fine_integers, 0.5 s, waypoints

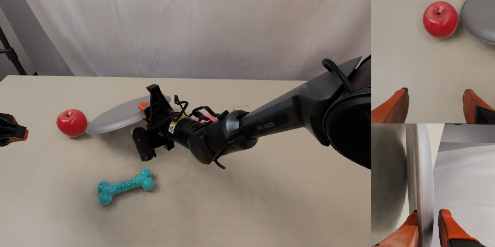R 381 86 134, 70 64 -31, 24 20 95, 18. L 261 334 186, 55 1 -84, -8 -99 -7, 50. Camera -16 -11 499, 70 -1 -71, 1 -100 2
38069,8578,13432,9062,20338,14794,1775,26096,33375,18628,-29663,1473,-8858,4977

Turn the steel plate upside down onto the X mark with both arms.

35651,6518,6175,9501,22113,12956,2486,25619,33359,16124,-30364,186,-8044,4984
